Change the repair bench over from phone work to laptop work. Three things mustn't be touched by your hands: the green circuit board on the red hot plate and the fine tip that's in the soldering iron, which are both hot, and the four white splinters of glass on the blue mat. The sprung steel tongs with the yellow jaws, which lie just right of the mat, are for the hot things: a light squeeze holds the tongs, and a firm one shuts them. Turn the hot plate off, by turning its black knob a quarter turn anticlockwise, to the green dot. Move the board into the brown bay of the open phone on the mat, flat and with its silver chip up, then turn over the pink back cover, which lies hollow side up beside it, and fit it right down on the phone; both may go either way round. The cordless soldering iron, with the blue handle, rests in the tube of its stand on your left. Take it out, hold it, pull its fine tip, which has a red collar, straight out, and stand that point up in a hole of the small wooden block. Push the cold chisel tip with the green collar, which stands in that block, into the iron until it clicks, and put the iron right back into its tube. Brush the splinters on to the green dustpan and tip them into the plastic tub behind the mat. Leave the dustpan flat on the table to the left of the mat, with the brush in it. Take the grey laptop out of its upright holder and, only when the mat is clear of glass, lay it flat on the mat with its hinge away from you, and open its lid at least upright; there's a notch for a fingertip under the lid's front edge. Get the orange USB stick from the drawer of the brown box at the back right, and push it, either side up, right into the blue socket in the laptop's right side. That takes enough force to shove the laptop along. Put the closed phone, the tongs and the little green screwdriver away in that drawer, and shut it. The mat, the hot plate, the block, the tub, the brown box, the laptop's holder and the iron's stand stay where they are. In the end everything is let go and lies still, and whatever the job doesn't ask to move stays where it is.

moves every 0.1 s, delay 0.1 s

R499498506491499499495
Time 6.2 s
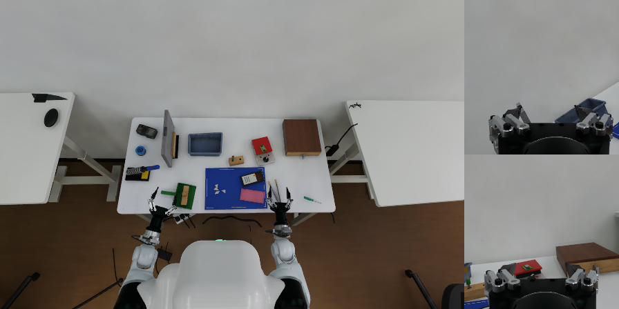C566 R563805343502506600599512497084e572770184 L427789336531498595585545473084e408768175

R497497511482498498495
R496484517478497497489
R496483520475496496492
R496476525476496496488
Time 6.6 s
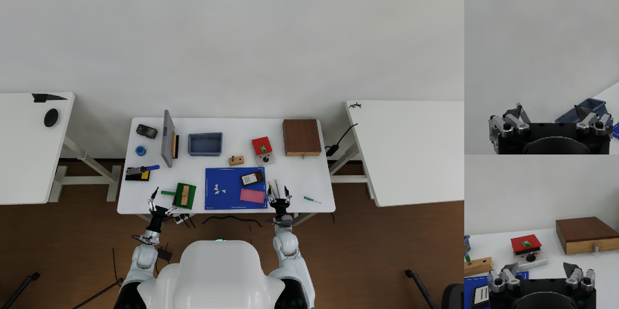C566 R562809346500538593600508497076e579770189 L427789336531498595585545473084e408768175

R496475527477496496492
R495478535483500497488e580477598
R496487539485501494492e576464607
R498502547492508493483e524493593
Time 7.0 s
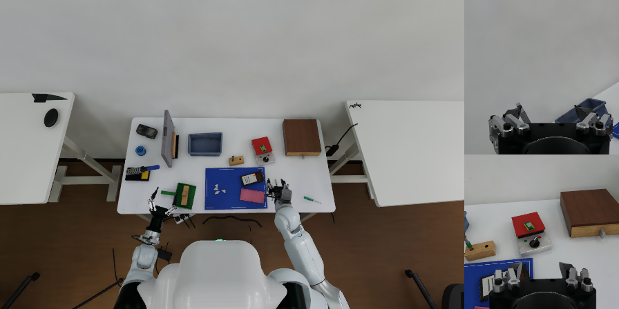C566 R558806353500567575600506495062e593772216 L427789336531498595585545473084e408768175

R499506558501515493487
R484521559506519498480
R476528561509522501487e440533559
R476532552508520501483e445521553
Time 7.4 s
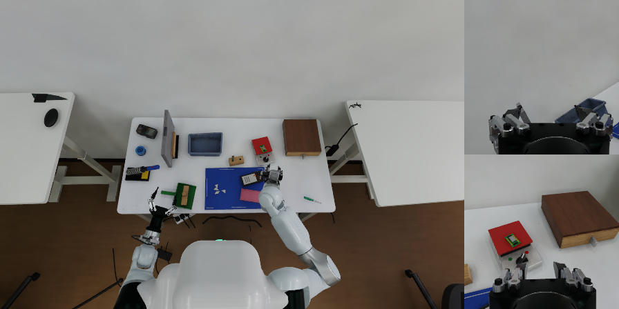C566 R559812374524565573596498470042e588776244 L427789336531498595585545473084e408768175

R480527547507516499490
R488526532504509500493
R492528518501503501500
R499517507
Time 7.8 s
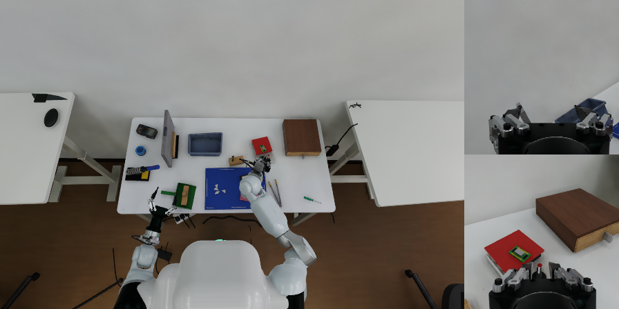C566 R554823389538558572588501453029e572782259 L427789336531498595585545473084e408768175

R500507502
R498499502
hold
hold
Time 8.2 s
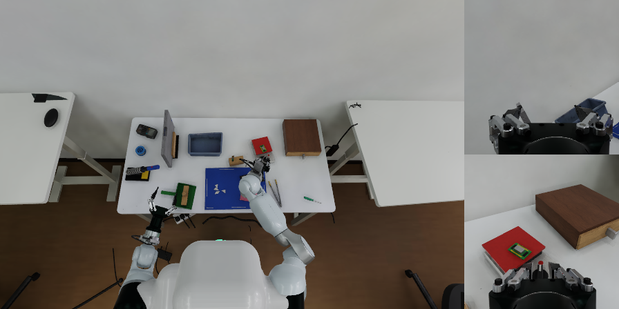C566 R554826390538558572588501452028e570782260 L427789336531498595585545473084e408768175

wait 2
R501508502
R502514503
R503516502
R502512503
R501510503
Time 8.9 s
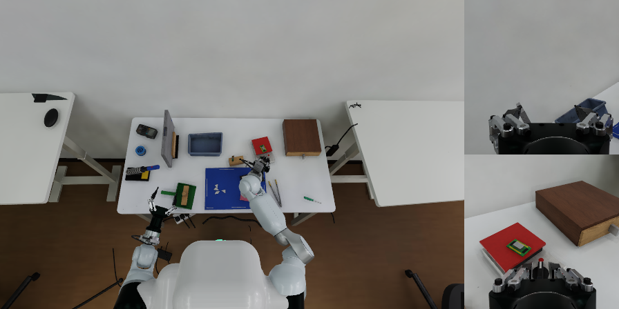C566 R554831391538558572588501452028e570782260 L427789336531498595585545473084e408768175

R501508502
R500505501
R500504501
R500505502
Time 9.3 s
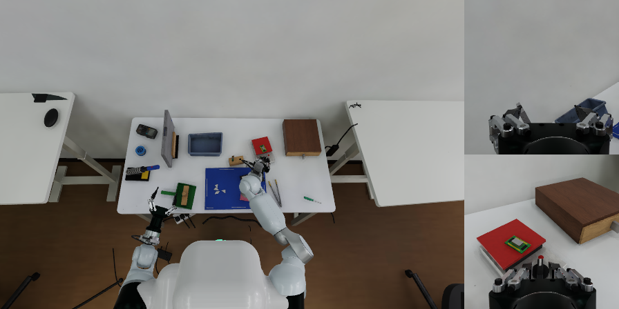C566 R555834392538558572588501452028e569782260 L427789336531498595585545473084e408768175

R501507502
R501506501
R500503501500500500472
R499501500500500500472
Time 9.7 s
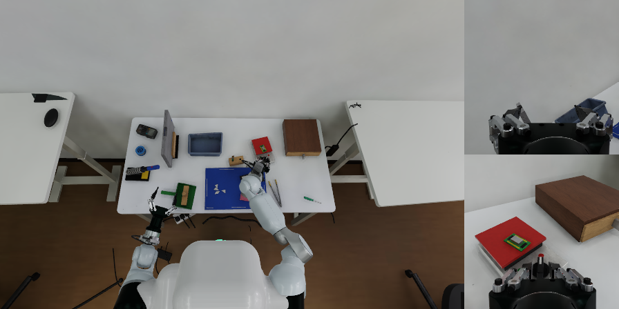C566 R555836392538558572588501452023e569782261 L427789336531498595585545473084e408768175

R499500500500500500482
R500500500500500500491
R500500500500500500491
R500500500500500500491
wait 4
R501500500500493500491
R501500500500485500491
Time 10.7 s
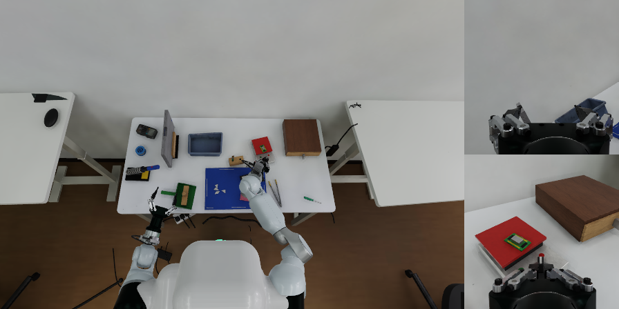C566 R555836393537558572589501454010e570782260 L427789336531498595585545473084e408768175

R503499499500481500491
R505499498500481499491
R505499498500481499491
R505499498500481499491
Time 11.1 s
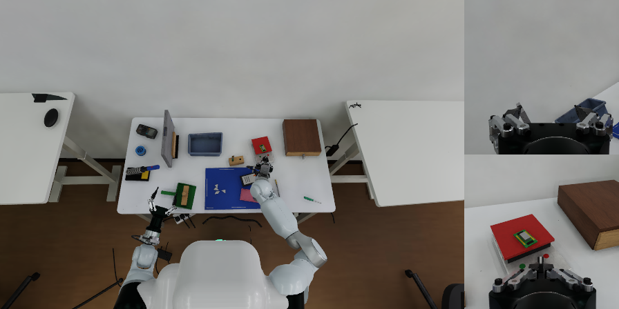C566 R554836393517558579598502478010e583777256 L427789336531498595585545473084e408768175

R505499499500481499491
R505499499500481499491
R506499499500481499491
R506499499500481498491
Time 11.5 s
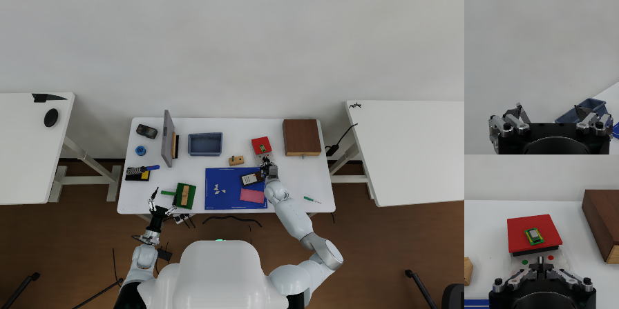C566 R553836394494558581600502506010e595769254 L427789336531498595585545473084e408768175

R506500500500481498491
R506500501500481499491
R506499501500481499491
R506499501500482499491
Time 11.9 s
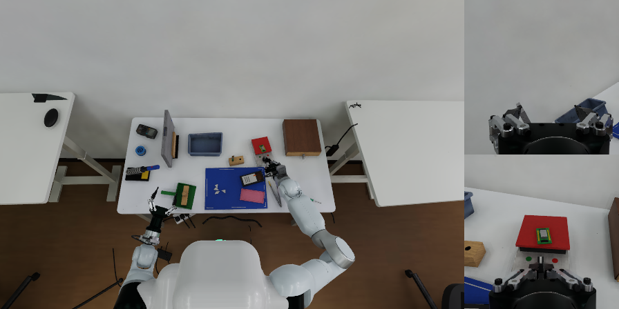C566 R553836394471558576594502535010e602761257 L427789336531498595585545473083e408768175

R506499501500482499491
R506499502500482499491
R506499502500482499491
R506499503500482499491
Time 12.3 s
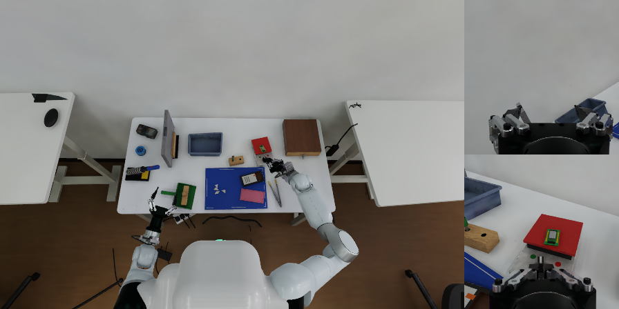C566 R552836393451558565580502560010e604756263 L427789336531498595585545473083e408768175

R504499503500482499491
R503499502500482499491
R502499503500483500491
R502499504500485500491
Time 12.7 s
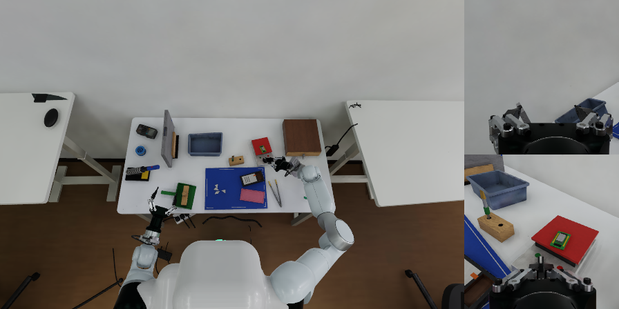C566 R552836393435558549561501580010e600754273 L427789336531498595585545473083e408768175

R502499505500493499517
R502499505500499499517
R501499503500500500514
hold
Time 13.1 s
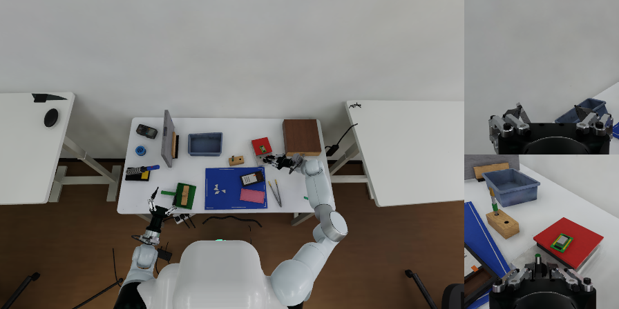C566 R552836394431558542552501585024e596753280 L427789336531498595585545473083e408768175

hold
hold
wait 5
R505486498
R509473495
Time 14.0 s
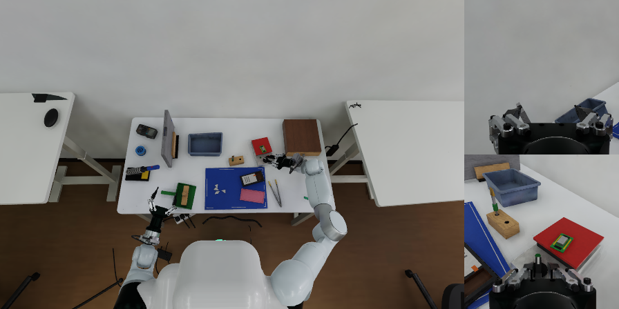C566 R552835393430558541552501585025e596752279 L427789336531498595585545473083e408768175

R520470495500505500500
R528476495500509499500
R537489494498515498500
R545497495498520498500
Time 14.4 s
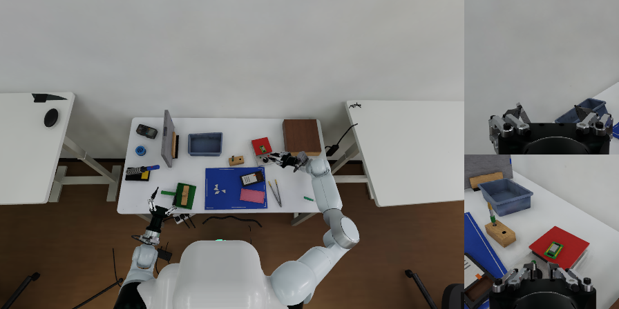C566 R559825393435559548560501580025e605748272 L427789336531498595585545473083e408768175

R550502493497524498500
R554503492496526498500
R553502492497526498500
R553502492497526498500e510499469
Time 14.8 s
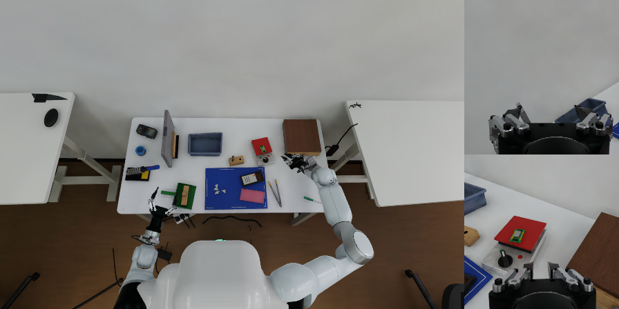C566 R579824393456562566584502554025e613745259 L427789336531498595585545473083e408768175

R551503492496526499500e506502474
R550503493497526499500
R546503494497524499500
R542503495497523499500
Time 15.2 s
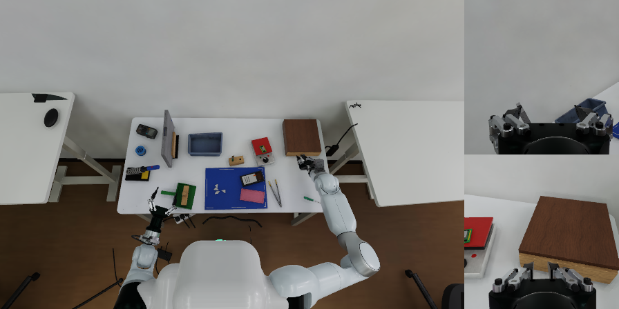C566 R601824392485565575598501518025e615746251 L427789336531498595585545473083e408768175

R525510501498514499500
R506519507499505500500
R500516506
R498505503
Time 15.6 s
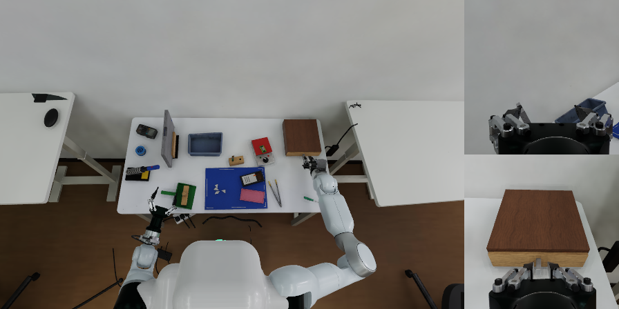C566 R610829392499567574600500501025e613749251 L427789336531498595585545473083e408768175

hold
hold
hold
R501507504
R500513506
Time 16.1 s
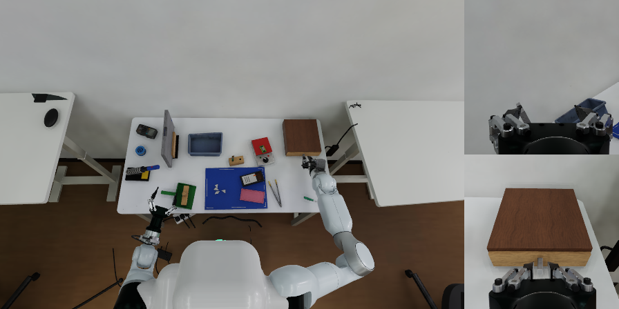C566 R610829393499567574600501501025e613750252 L427789336531498595585545473083e408768175

R498516506
R497513505
R498509505
R498508504
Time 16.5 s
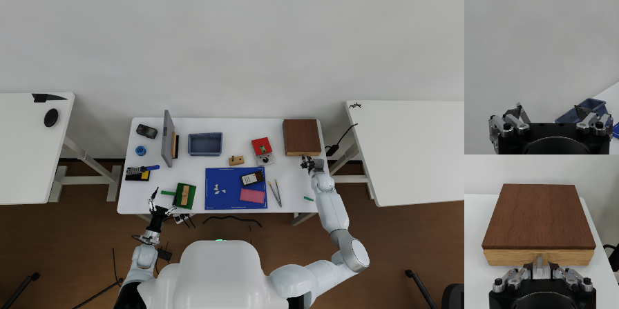C566 R610834395499567574600500500025e610752254 L427789336531498595585545473083e408768175

R498505503
R499505502
R500506503
R499507503
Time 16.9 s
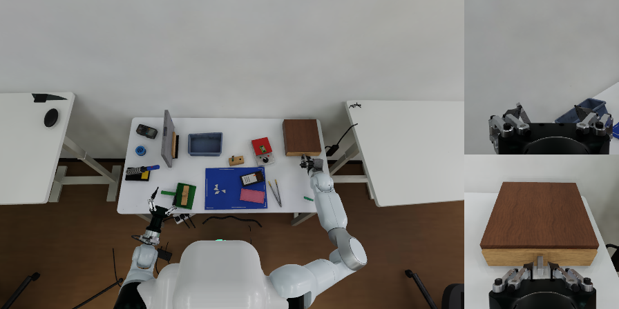C566 R610836397499567574600500500025e609754256 L427789336531498595585545473083e408768175

R498506502
R498503501500500501475
R500501501500500501475
R500500501500500500484
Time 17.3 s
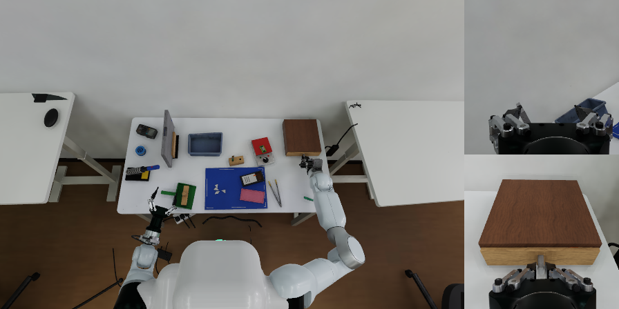C566 R609838397499567574600501501013e608754257 L427789336531498595585545473083e408768175

R500500500500500500491
R500500500500500500491
R500500500500500500491
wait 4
R500500488
R500500476
R500501456
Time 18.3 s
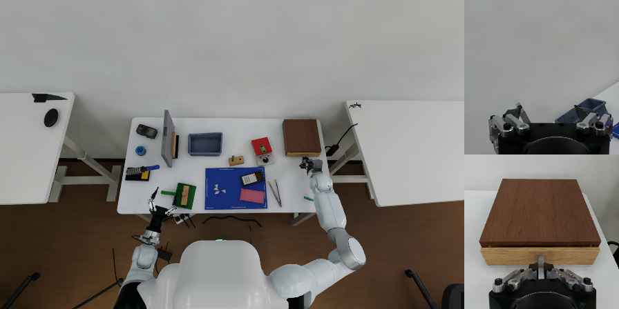C566 R609838395499567574600501500010e609753254 L427789336531498595585545473083e408768175

R500501444
R501501436
R501501432
R501502434
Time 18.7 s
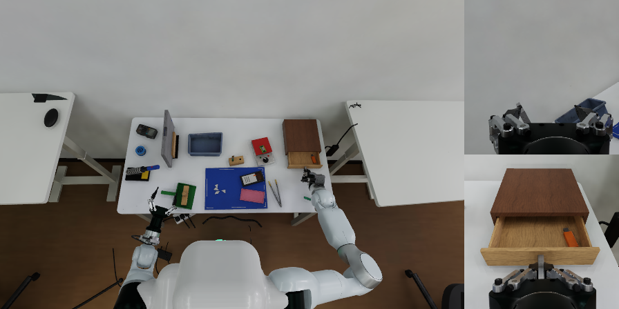C566 R609838374499566575600502500010e617745239 L427789336531498595585545473083e408768175

R501502437e517459468
R501501452e511467478
R501502463
R501501480
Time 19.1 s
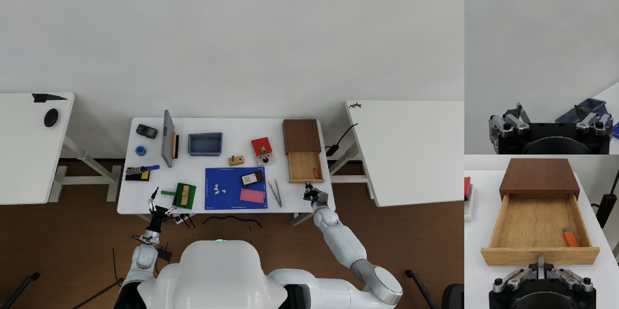C566 R609838354499566575600502500010e623733229 L427789336531498595585545473083e408768175

R501501491
R501501498500500500517
R500501499500500500517
R500501499500500500514
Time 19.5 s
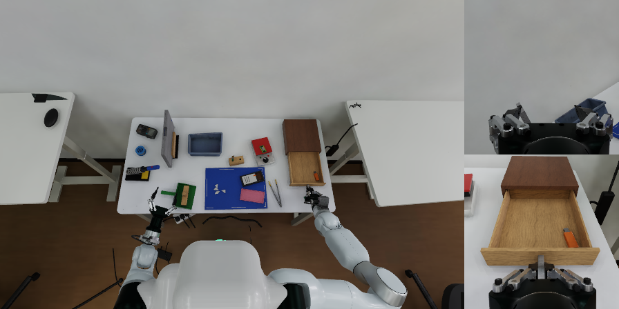C566 R610838351499566575600501500017e624729228 L427789336531498595585545473083e408768175

hold
hold
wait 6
R500487491
R500475482
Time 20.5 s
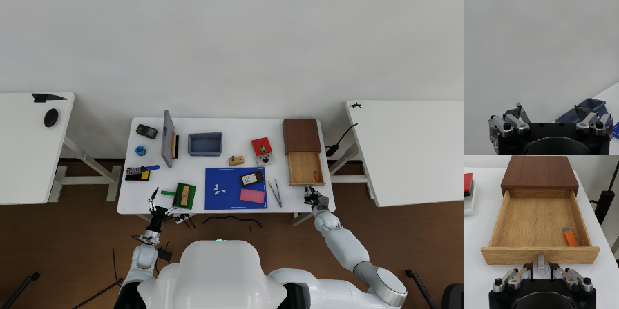C566 R610837350499566575600502500025e625727228 L427789336531498595585545473083e408768175

R494475480499498499500
R488482482499496498500
R469493488501494499506
R455501491502492499506
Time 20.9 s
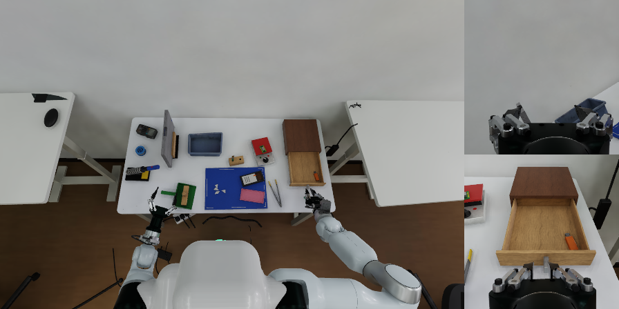C566 R606829345497565576600501502026e627714230 L427789336531498595585545473083e408768175

R439505493504491501509
R432505494505490502506
R432504495505490503509
R436503496504491503506
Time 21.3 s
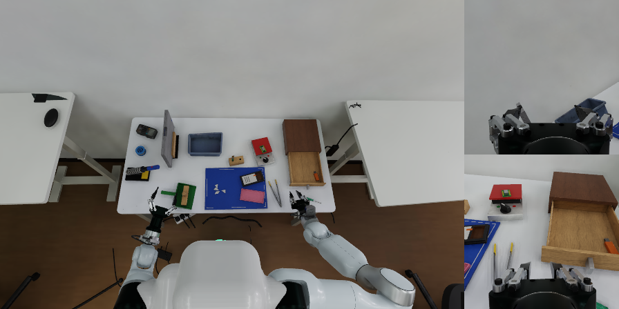C566 R583830342487560579599500517035e626722227 L427789336531498595585545473083e408768175

R454508500503494502505
R469512504502497502500e488535491
R486509503
R494503502
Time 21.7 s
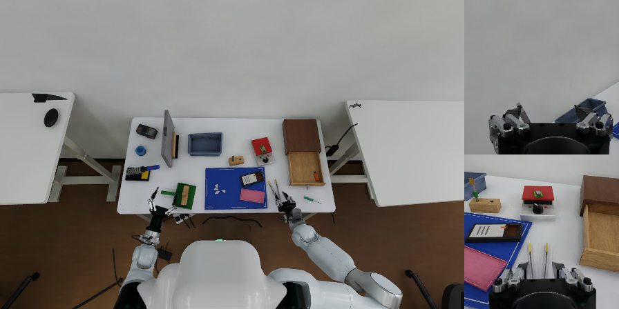C566 R567833342480557579597501524041e623733224 L427789336531498595585545473083e408768175

hold
hold
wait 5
R500507503
R500513505
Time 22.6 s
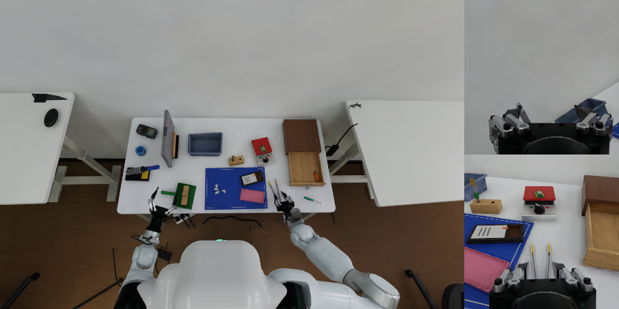C566 R567834342480557580597501524041e621736223 L427789336531498595585545473083e408768175

R499511504
R499510504
R499510504
R499510503
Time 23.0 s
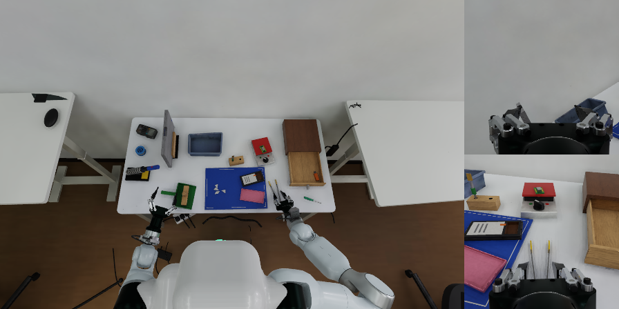C566 R567838344480557580597501524041e620740223 L427789336531498595585545473083e408768175

R498508503
R499505502
R499505502
R499506501
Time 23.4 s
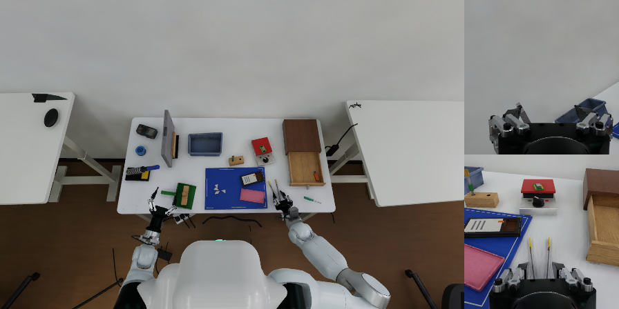C566 R567841345480557580597501524041e618744223 L427789336531498595585545473083e408768175

R499508501
R499506501
R499502501500500500477
R499500500500500500477
